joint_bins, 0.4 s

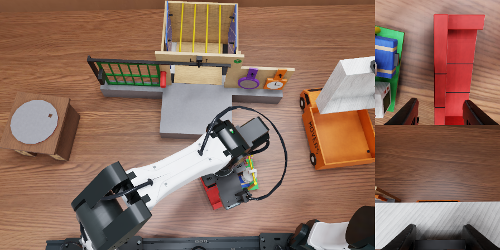R joints -30 90 100 -66 -22 -29, 363 -388 304, 63 5 -77, 9 -100 0, 42. L joints -58 109 82 -64 4 101, 178 -48 82, -8 -3 -100, -36 93 0, 36. Camera 32 31 893, 33 0 -94, -2 -100 0

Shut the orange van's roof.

128 128 128 128 128 128 91 128 128 128 128 128 128 99
